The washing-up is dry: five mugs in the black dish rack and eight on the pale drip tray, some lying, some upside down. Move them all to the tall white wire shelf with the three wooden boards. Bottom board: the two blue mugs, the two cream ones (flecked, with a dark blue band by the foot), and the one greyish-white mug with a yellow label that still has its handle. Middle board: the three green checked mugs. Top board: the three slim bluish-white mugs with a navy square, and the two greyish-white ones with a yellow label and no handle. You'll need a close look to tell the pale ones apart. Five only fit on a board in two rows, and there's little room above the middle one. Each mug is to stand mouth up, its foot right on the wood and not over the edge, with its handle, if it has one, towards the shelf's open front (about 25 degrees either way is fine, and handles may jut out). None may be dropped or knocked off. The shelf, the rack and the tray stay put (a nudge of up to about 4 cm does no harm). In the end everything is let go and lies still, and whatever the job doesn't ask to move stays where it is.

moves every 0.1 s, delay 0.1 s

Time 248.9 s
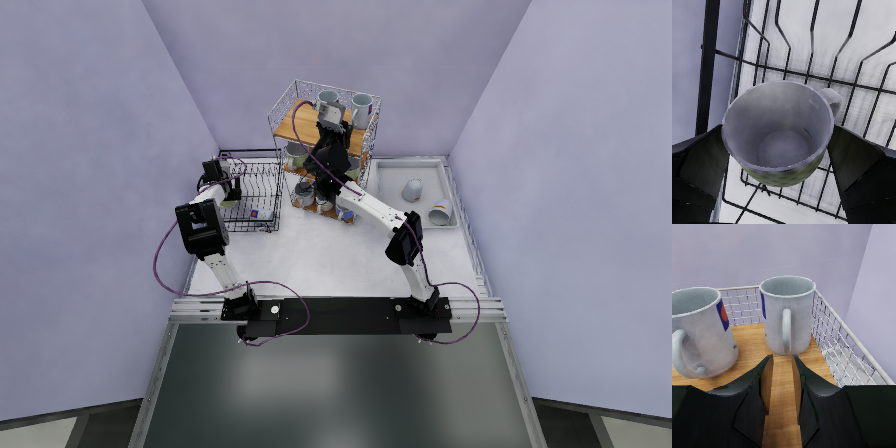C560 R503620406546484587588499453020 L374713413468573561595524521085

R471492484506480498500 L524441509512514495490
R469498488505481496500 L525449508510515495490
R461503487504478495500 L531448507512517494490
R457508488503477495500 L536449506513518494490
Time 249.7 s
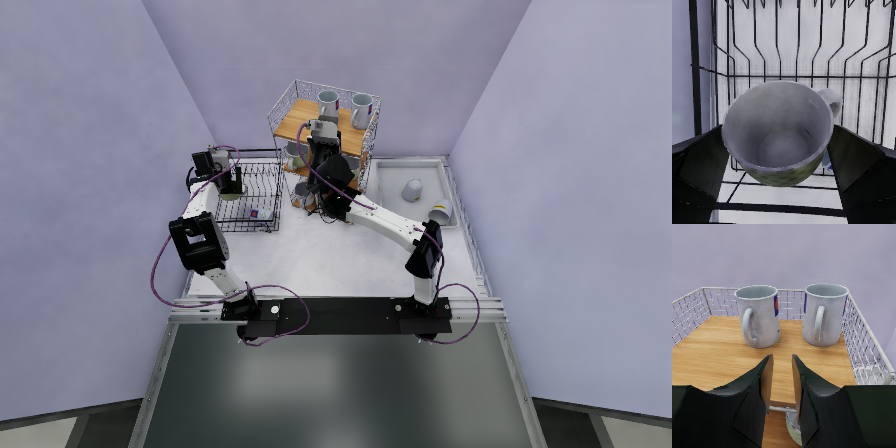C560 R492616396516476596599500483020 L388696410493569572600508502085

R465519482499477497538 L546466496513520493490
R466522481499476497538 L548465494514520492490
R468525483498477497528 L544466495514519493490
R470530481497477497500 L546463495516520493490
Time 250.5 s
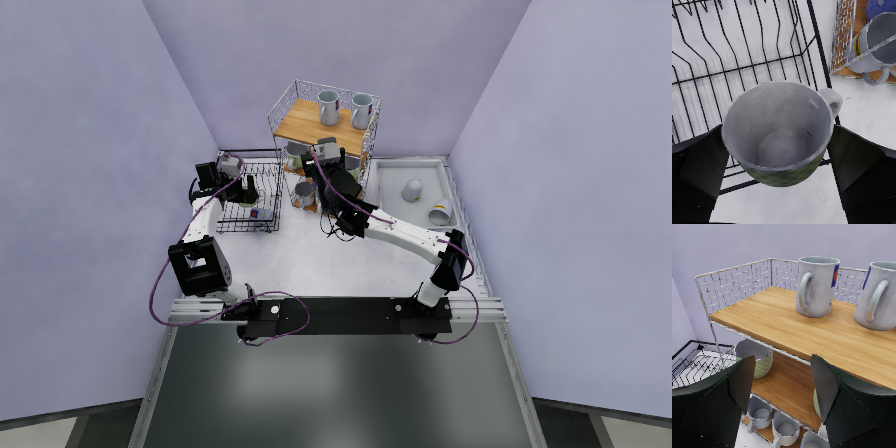C560 R482624384476480595597497524058 L412690397527560575596491473085

R480541480492479499500 L544464495518520492490
R483545479490479499500 L547464493518521492490
R486549479489478500500 L548464492518521491490
R489548482490481499500 L544467493517519492490
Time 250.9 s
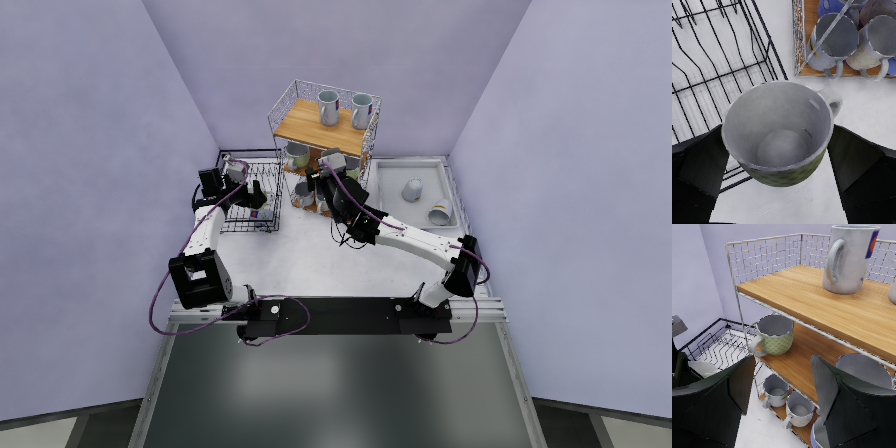C560 R480633379460486591592498540058 L421687393540553575591487461085

R492549482489482500500 L545468492517520491490
R494548483488483501500 L545468493517520491490
R496550483488483500500 L544470493516519491490
R497551482487484500500 L546470493515519490490
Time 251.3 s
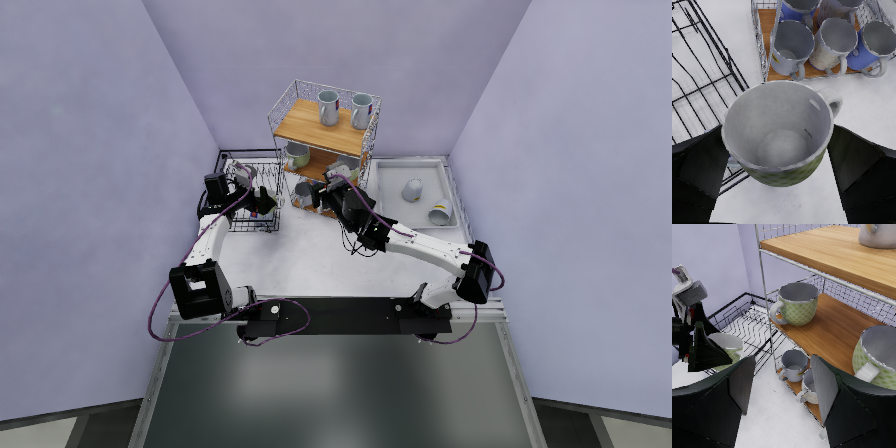C560 R481647372443496582582503557058 L434685388556544571582484445085

R498551481487484501500 L546469493515519490490
R498553479486484501500 L547470493515520490490
R497541485490489501500 L535471496514516492490
R497540485490489501500 L536472496514515493490
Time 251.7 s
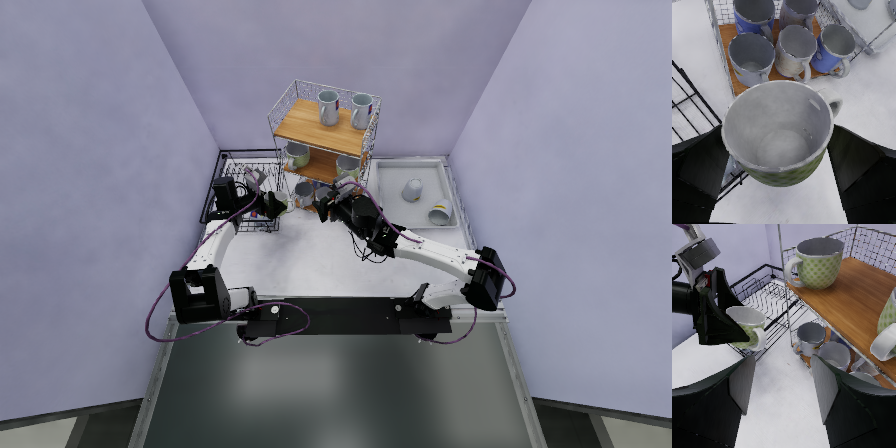C560 R483659367433506574574510567058 L445684384569536563572481433085

R497539484490490501500 L537472495513515493490
R500543484489490500500 L540473494513516493490
R499534488491492501500 L535474495512514493490
R497528491492493502500 L531475496512512493490
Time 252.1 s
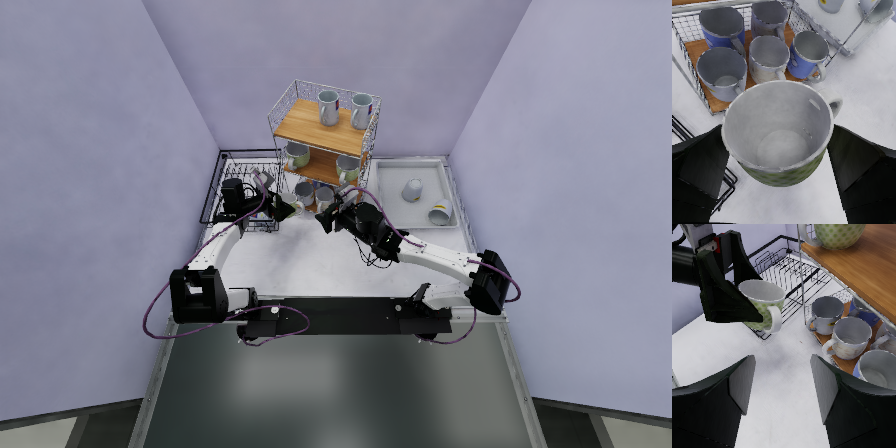C560 R484668362427513567569515571058 L453684382575531558565481426085

R496526493493494501500 L527477497511511494490
R496526494493495501500 L526477497510511494490
R496523495494496501500 L525477497510510494490
R496519497495497501500 L521478498509509495490
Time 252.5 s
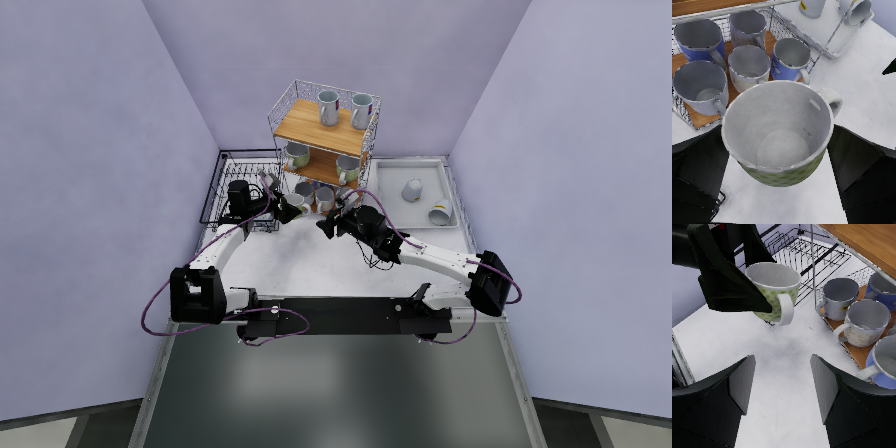C560 R484674360423518562564520574058 L459683380580526553559481421085

R496517499496497501500 L518481499508508495490
R496516501497498501500 L517482499507507496490
R496518502497498501500 L516483499507507496490
R495519503497499500500 L517485498506507496490
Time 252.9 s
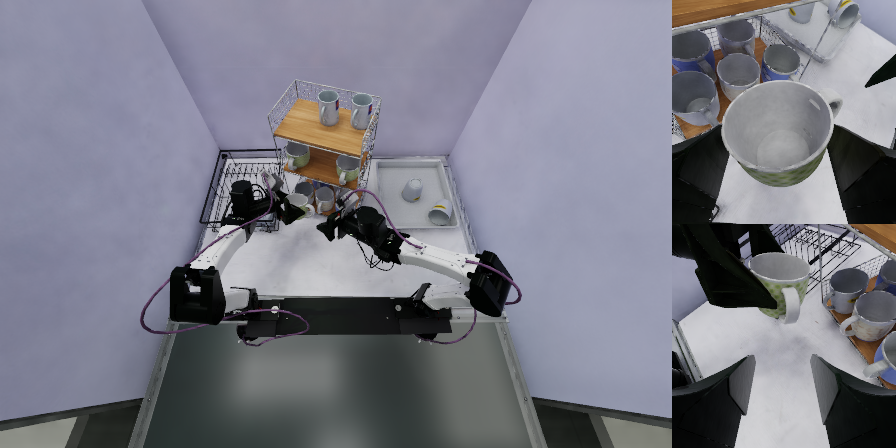C560 R484677358422520559562523575058 L462682379583524551555481419085

R494517503497499500500 L515486499506507496490
R494515504 L513485500506506497490
R495515504 L510485502506505497490
R495514505 L509485503506505497490
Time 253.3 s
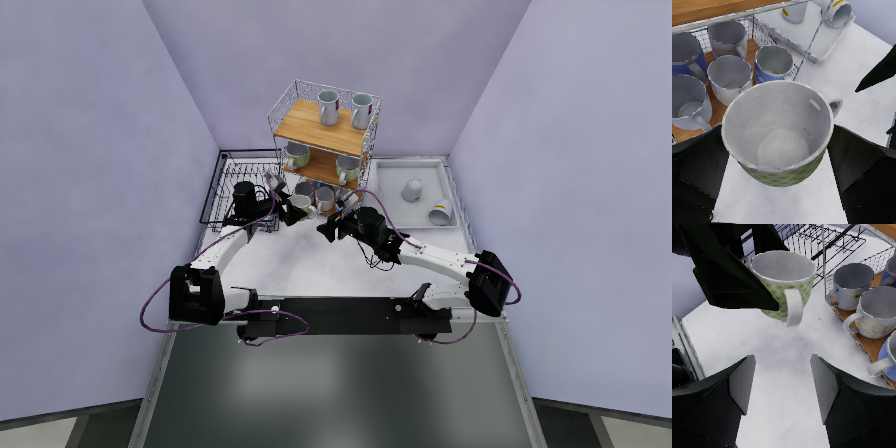C560 R484678358421521557561524576058 L464682378584523548553481417085

R495514505 L508485503506504497490
R495514505 L508485503506504497490
R496513504 L507486503506504498490
R498508502 L505488503505503498490
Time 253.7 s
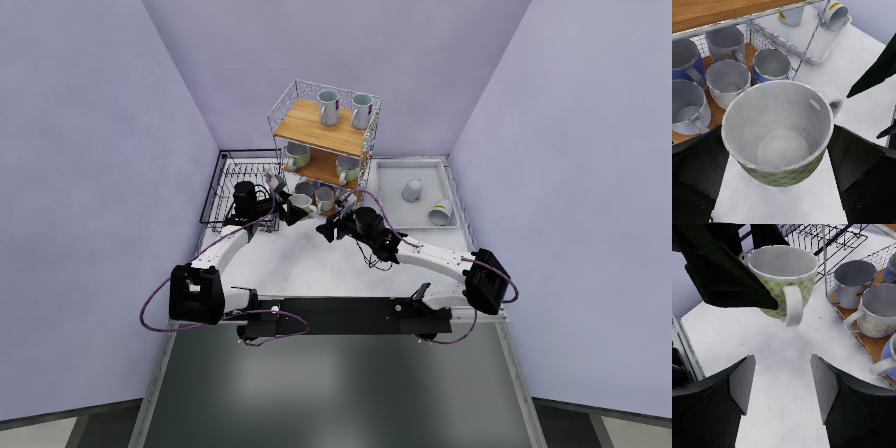C560 R483682359421523557561525575058 L466681378586521547550482416085

L503490503504502499490
R500496501 L502491503
R500497501 L501493503
L500494503
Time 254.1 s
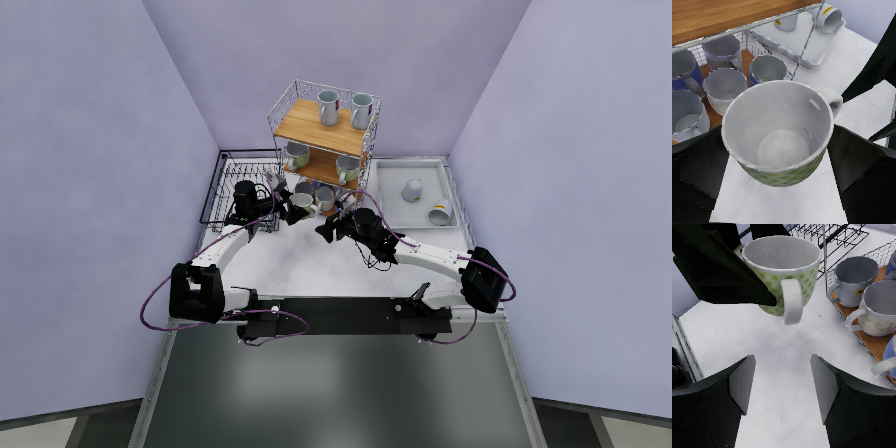C560 R482681359421521557561525575058 L466679378587518546548483414085

L499497502
hold
hold
L499502500
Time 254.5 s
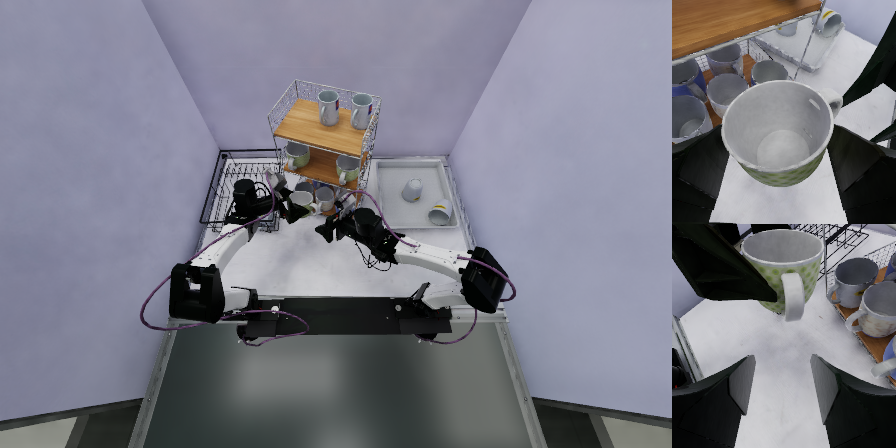C560 R482681359421521557561525575058 L467678378587518546548484414085

L499502500
hold
hold
L500502500
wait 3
R496500502499496501500
R492499505499492502500
R490499511498488504500
R488497515499485505500
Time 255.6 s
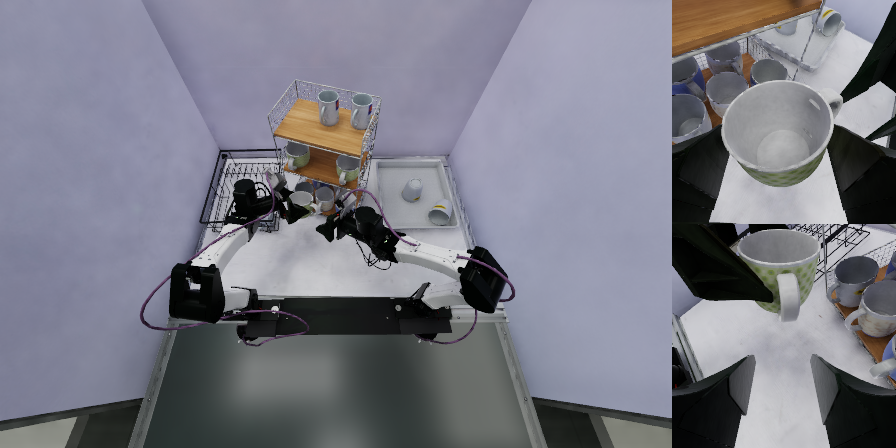C560 R483683360420522555560526576058 L467678378587518546548484414085

R483490514500486506500
R479482511503489507500
R476479507504491507500
R478480505504493506500
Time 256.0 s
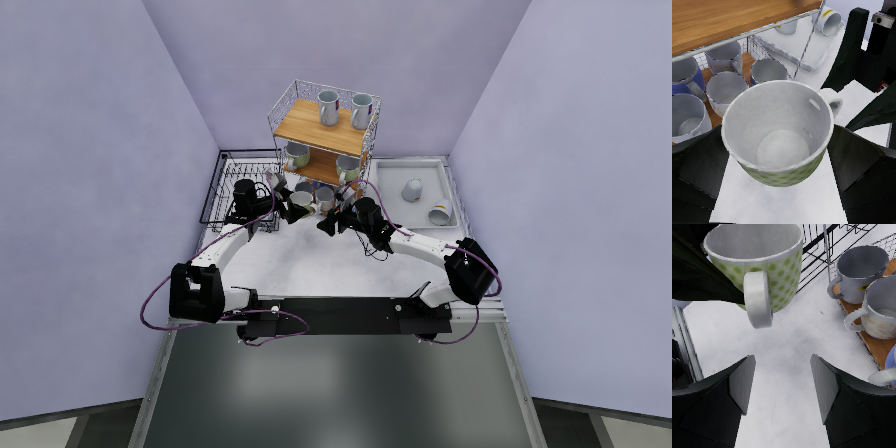C560 R482687366416525548554531579058 L467678378587518546548484414085

R482483505504495505500
R484485506504497504500
R485486506504498504500
R484487507504498504500
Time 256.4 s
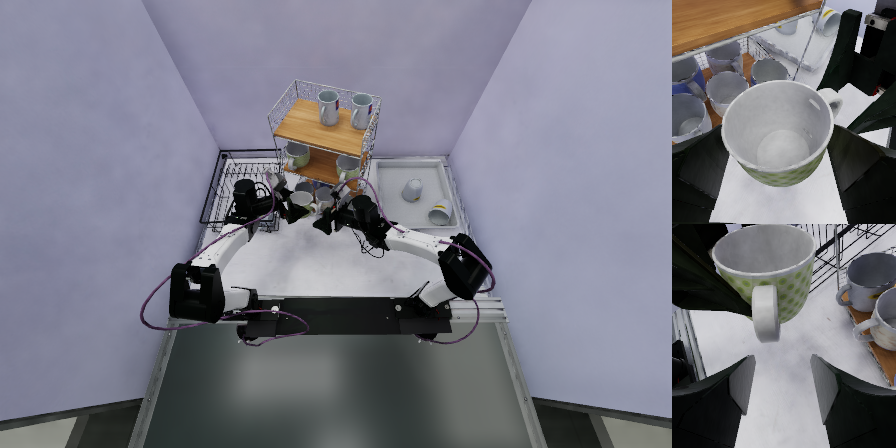C560 R478687367414524545551531580058 L466678378587518546549484414085

R485487506504498504500
R487486504504498504500
R488484502504498504500
R489482501504498504500
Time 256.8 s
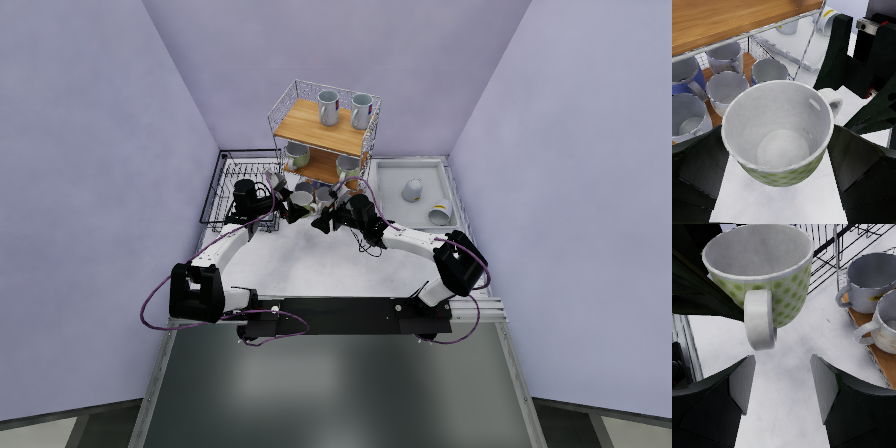C560 R477688368414524545551531580058 L466678378587518546549484414085

R489482501504498504500
R491485501503499503500
R494492499502499502500
R498499499
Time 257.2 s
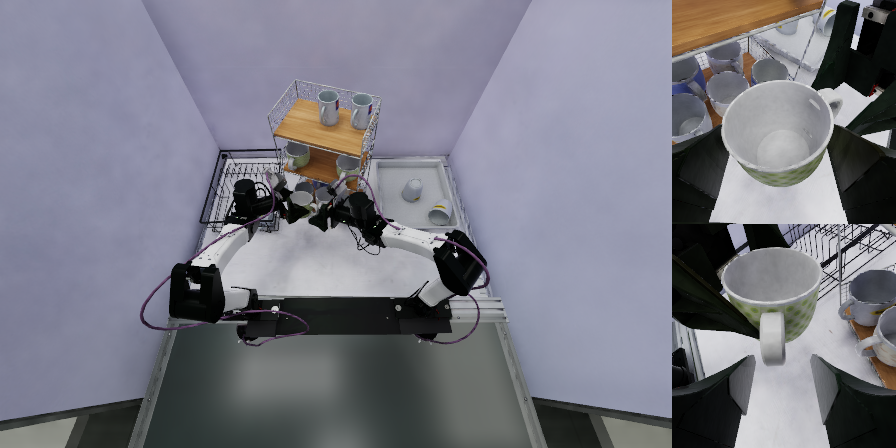C560 R475683369413519545549530582058 L466678378587518546549484414085

R500503500
R501503500
R501502500
hold
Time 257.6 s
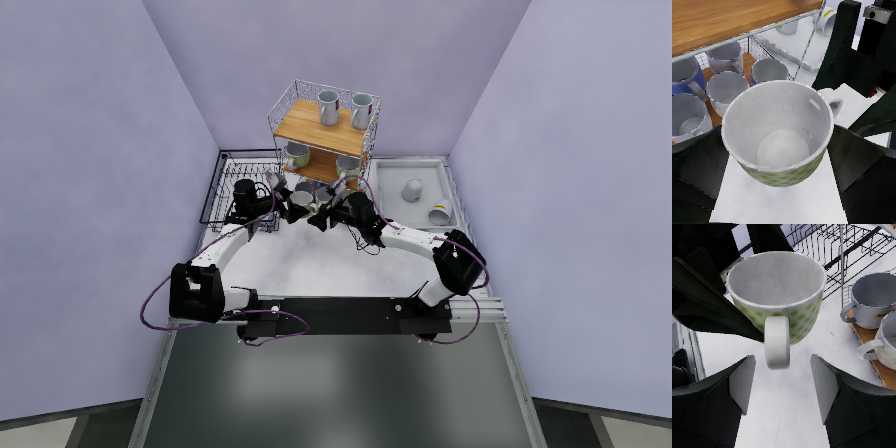C560 R474683369412519544548530582058 L466678378587518546549484414085

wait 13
R501501500500500500460
R500501500500500500460
R500501500500500500460
R500501500500500500480
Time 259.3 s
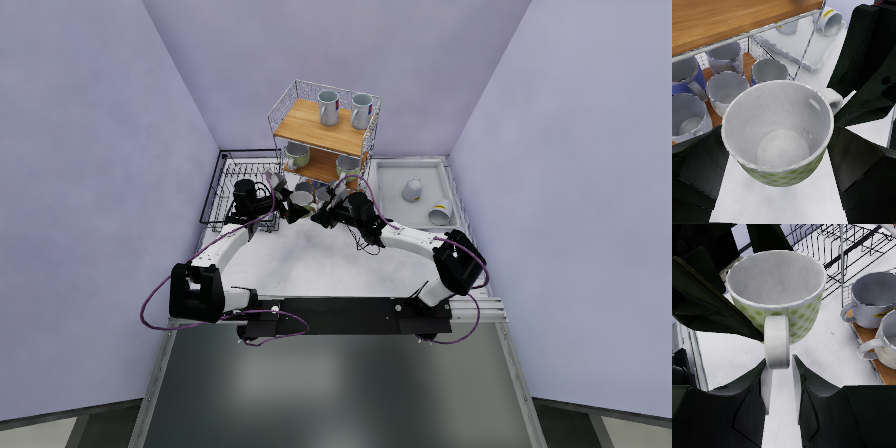C560 R474683368412519544548531582017 L466678378587518546549484414085

R501501500500500500484
R501501501500500500484
R501501500500500500484
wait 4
L500500500500500500514
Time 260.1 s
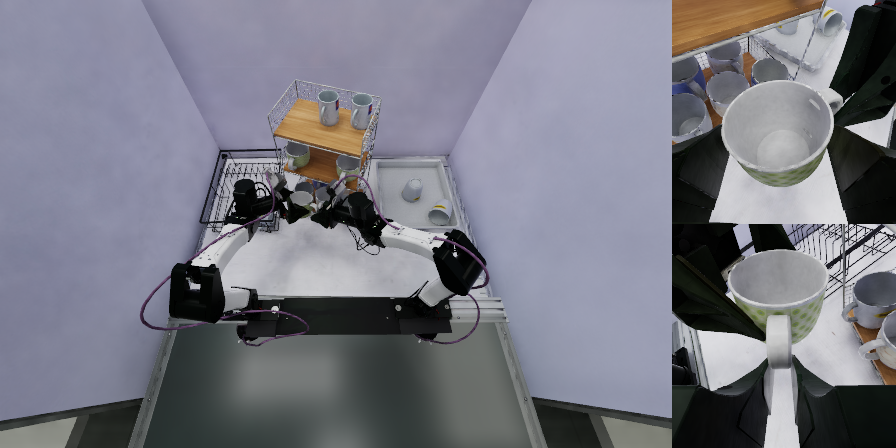C560 R474683368412519544548531582017 L466678378587518546549484414085

L500500500500500500508
L500500500500500500508
R499497501 L500502499
R497490503503500503490 L499504498
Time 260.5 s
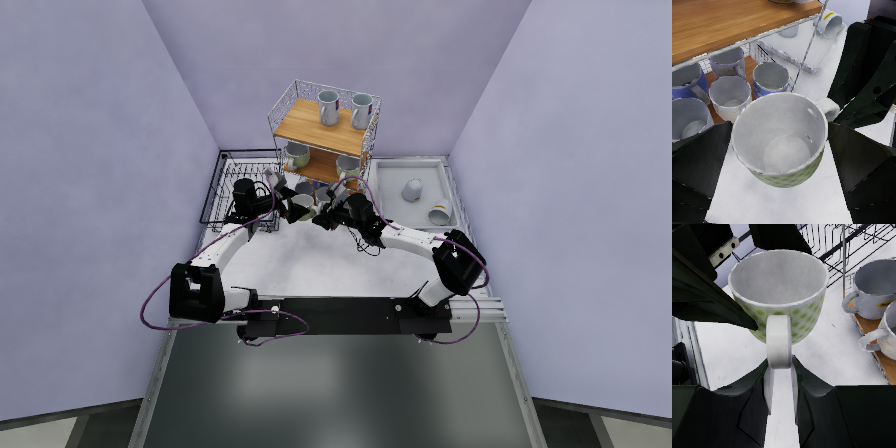C560 R475686368413523543549531582017 L467677379587517546549485414091

R496487503504500503490 L499505498
R496487503503500503490 L499505498
R497485505503504502490 L493507491496501500500
R498482506504508501490 L486509485495501500500
R499480506504513499490 L474507479495501500500
R499477504504516498490 L464505476495499501500
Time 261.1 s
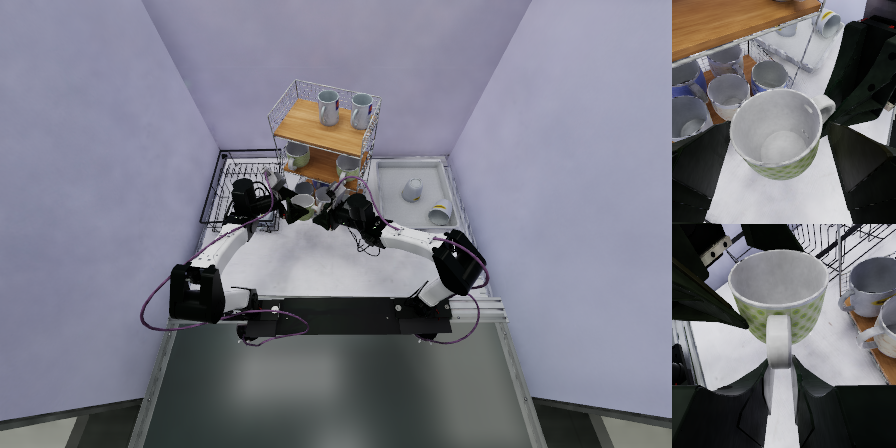C560 R475687368415524547553530579017 L464677378587517546549484414091

R500473502504520497490 L466509477492493501500
R503470501505523497490 L472515479489487502500
R506466501505526497490 L479522478485483502500
R509463501506528498490 L477526480483479502500
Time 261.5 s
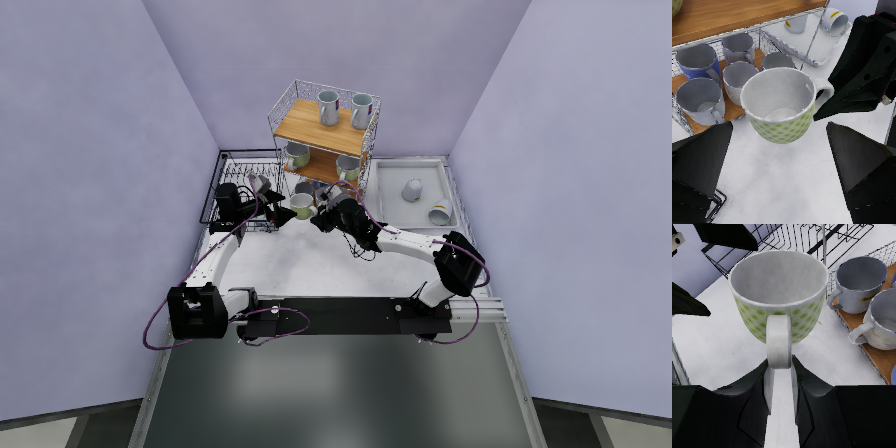C560 R473686367423527558564524573017 L455675373583519552555484418091

R511462503506529498490 L474526482482476502500
R514464503505530498490 L473526483480475501500
R515465504505530498490 L472526482480474501500
R515468504505531497490 L472525481480473501500
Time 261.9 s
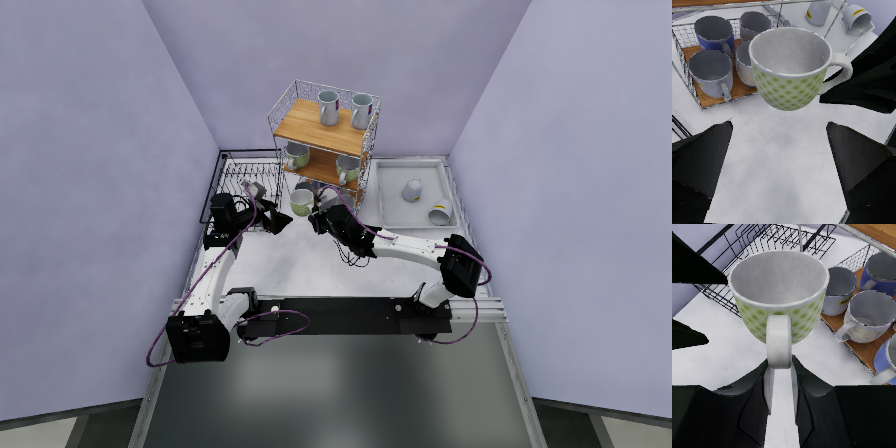C560 R472679366438527574579517559017 L450676368572525565569480431091

R514473506504531496490 L470525479481473502500
R513481507504531494490 L469525479481472503500
R513489507503531493490 L468524479482472504500
R515492507503531491490 L467522479483472505500
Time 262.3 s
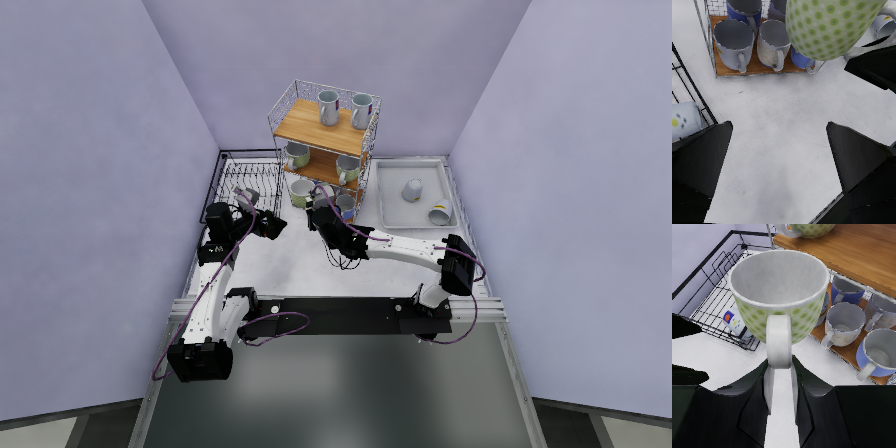C560 R472670367457522588590514540017 L443678362556534576583477449091

R514490508504530491490 L466516478485473507500
R514486508505530491490 L465509478487474509500
R515486509506530491490 L465503477489475511500
R515487509507530491490 L464502475489476513500
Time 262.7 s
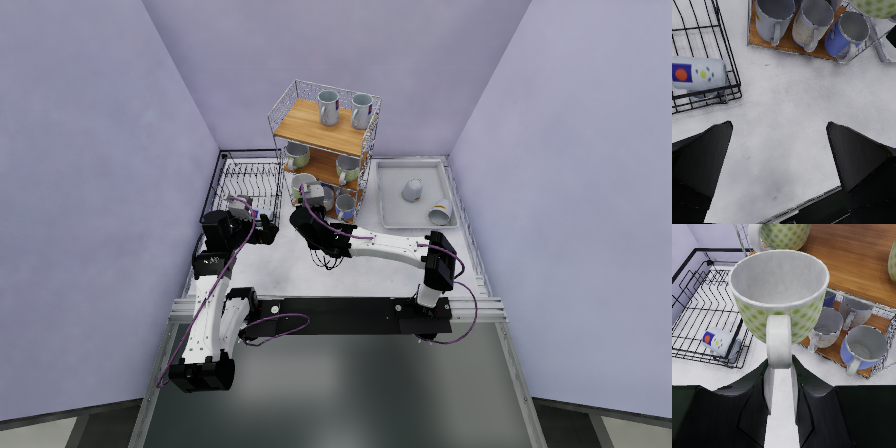C560 R470667369479521596598509519017 L435680356534545583594479472091

R515491509507528490490 L466500475491478513500
R516494508507525489490 L468499477492480513500
R518496505506520490490 L473500482493484511500
R519497503505517490490 L477499485494487509500
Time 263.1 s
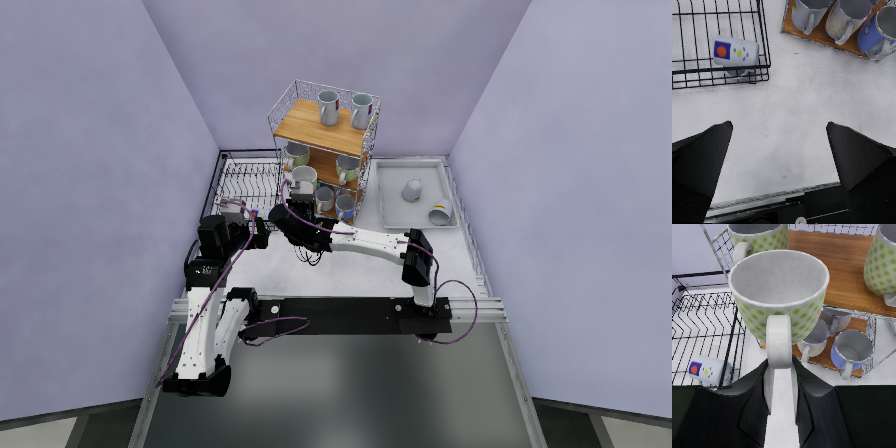C560 R468664374500516599600506499017 L428677350516551585599490488091

R519495502505515491490 L480498487495489508500
R517494502505514492490 L483496489497491507500
R517495502504512492490 L486496491498493506500
R517497501503511491490 L488498493498493505500
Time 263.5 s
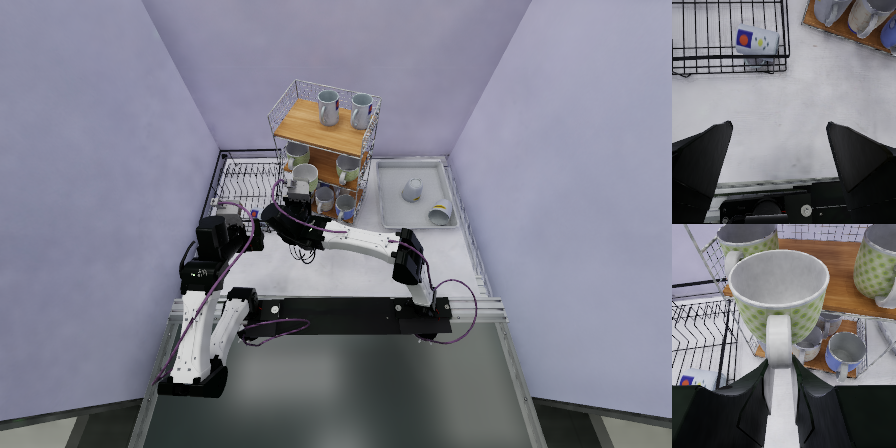C560 R468664375508513599599505491017 L424675346506555584600496496091

R517497501503510491490 L490496494499495504500
R516497502503510492490 L492494495499496504500
R517498502504510492490 L492492496500496504500
R516497502503510492490 L493493497500496504500
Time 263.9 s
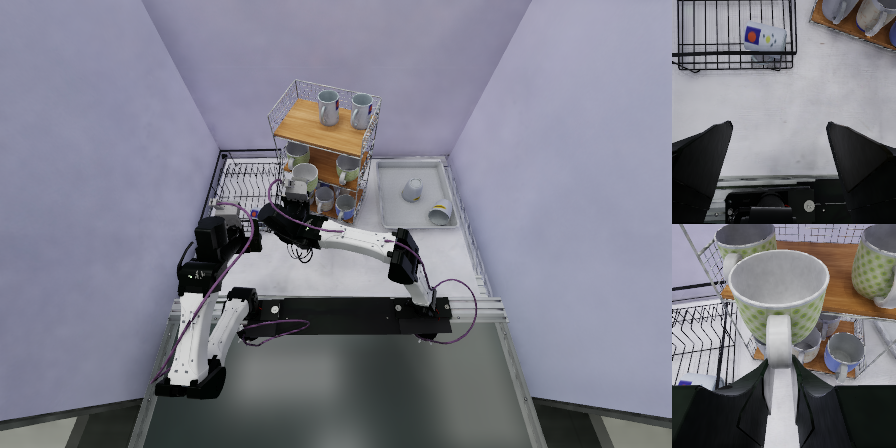C560 R467664376511512599599504488017 L422673344502555584600499498091

R516497500503509492490 L493497498499496504500
R516496499503508493490 L494500499499496503500
R518497499503508492490 L494501499499496502500
R519497498503508492490 L494501500499497501500
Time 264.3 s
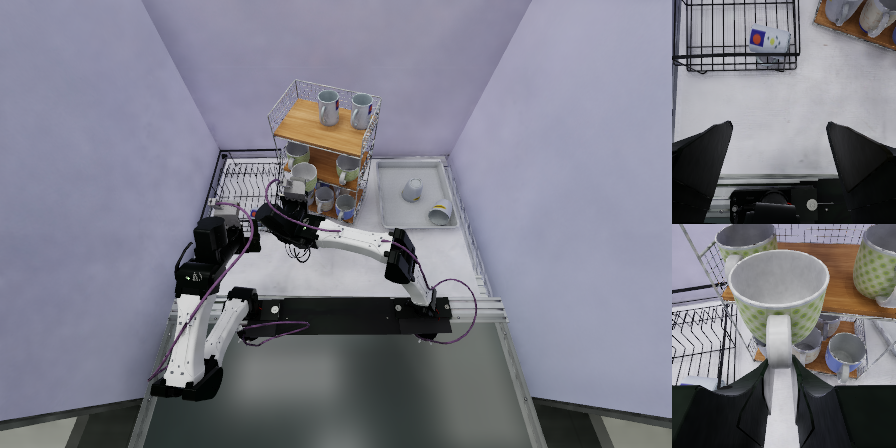C560 R466664376512512599599505487017 L422672344500555584600502499091

R519497498503508492490 L495501500499497501500
R518498498502507492490 L496501500
R515499498501505493490 L498500500
R511500499501504494490
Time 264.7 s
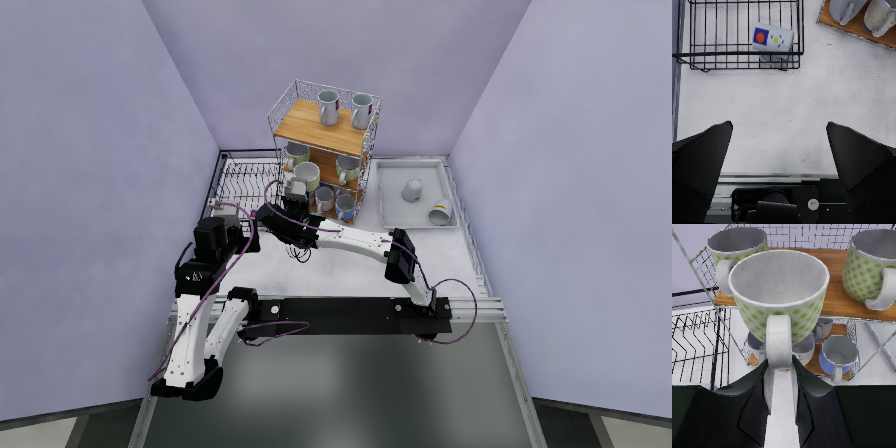C560 R469663376517509598598501483017 L421672344498555583600503500091

R507499499500502496490
R504499500
hold
hold
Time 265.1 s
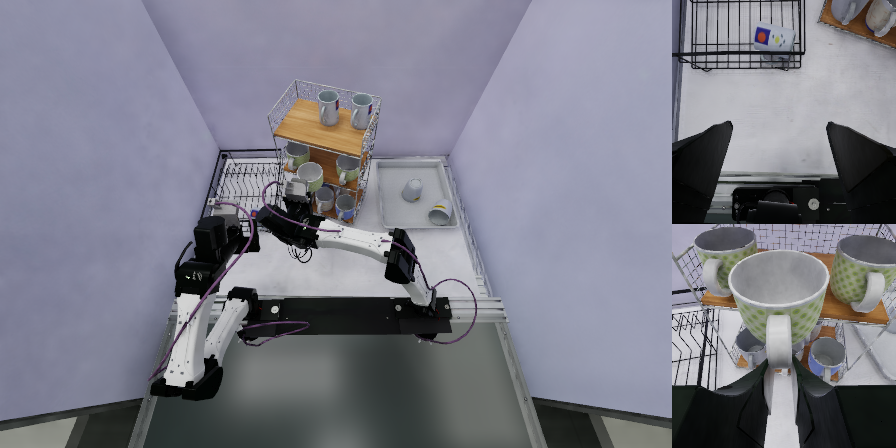C560 R471663376520508598598497481017 L421672344498555583600503501091

R499498500
R498498500
R498498500
R498498501
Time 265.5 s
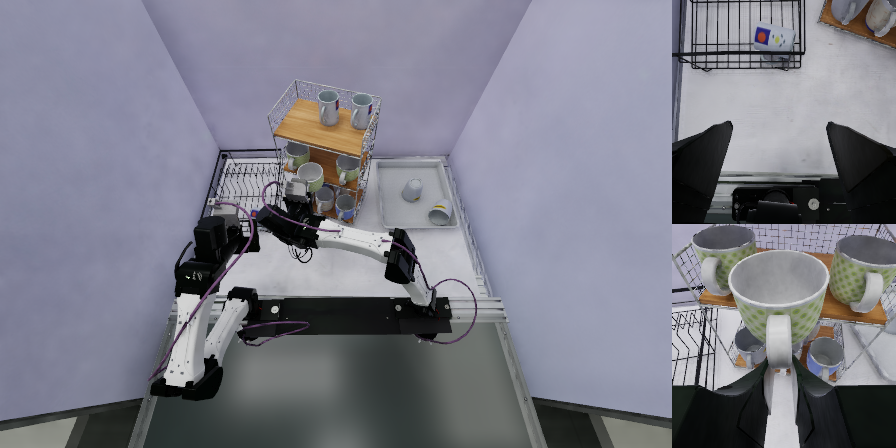C560 R471663376520508598598497480017 L421672344498555583600503501091

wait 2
R498501500
hold
R498501500
R499501500
R499502500
R499502500
R499502500
R499501505500499501490
R500501510500499502490
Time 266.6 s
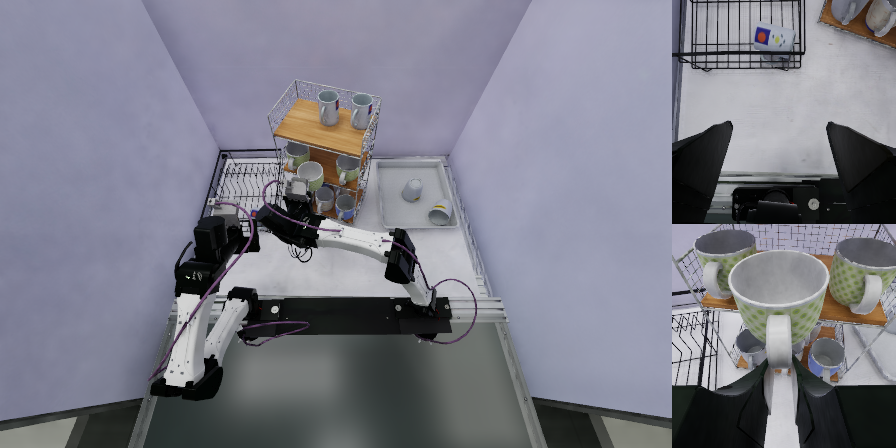C560 R471662376520508598598499480017 L421672344498555583600503501091

R506501521500499503490
R513503531500499503490
R517500538499498503490
R517491538500497504490
